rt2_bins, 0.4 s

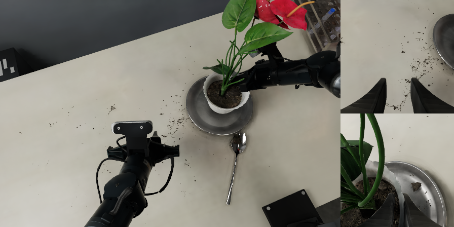R 436 -306 100, 51 50 -70, 33 -86 -38, 8. L 364 -20 111, 62 -35 -70, -38 -92 12, 27. Camera 155 4 749, 36 -14 -92, -37 -93 0

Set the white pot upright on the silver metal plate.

0 128 128 128 128 128 127 255 128 128 128 128 128 128 183
